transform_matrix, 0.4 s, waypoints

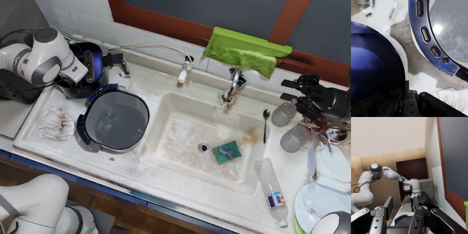R 526 -226 484, -11 98 14, 98 12 -13, 40. L 495 491 110, 0 -1 -100, -89 -45 1, 5. Camera 87 -59 1193, 35 12 -93, 32 -95 0
right matrix: 0.144 0.984 -0.106 0.526 -0.120 0.124 0.985 -0.226 0.982 -0.129 0.136 0.484; gripper: 0.040
left matrix: 0.454 -0.891 -0.003 0.495 -0.891 -0.454 -0.005 0.491 0.003 0.005 -1.000 0.110; gripper: 0.005

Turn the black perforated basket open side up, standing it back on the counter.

right matrix: 0.141 0.984 -0.106 0.526 -0.121 0.124 0.985 -0.226 0.983 -0.126 0.136 0.484
left matrix: 0.454 -0.891 -0.002 0.494 -0.891 -0.454 -0.007 0.490 0.005 0.005 -1.000 0.110; gripper: 0.004
